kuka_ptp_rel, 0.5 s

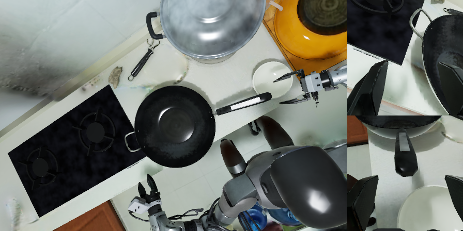R joints -4 -71 -3 -19 50 5 65, 213 -122 151, 16 91 -38, 98 -18 -1, 70. L joints 34 48 86 1 -51 62 -48, 105 462 156, 85 18 -50, 35 -90 28, 54. Camera 246 126 845, 6 18 -98, -41 -89 -19

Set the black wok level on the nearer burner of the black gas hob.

R: PTP_REL {A1 -4.83, A2 2.29, A3 5.34, A4 -1.17, A5 -2.56, A6 1.66, A7 -2.58}
R: GRIP(70.1)
L: PTP_REL {A1 4.10, A2 -1.15, A3 3.20, A4 2.82, A5 1.84, A6 -4.71, A7 -5.78}
L: GRIP(54.6)
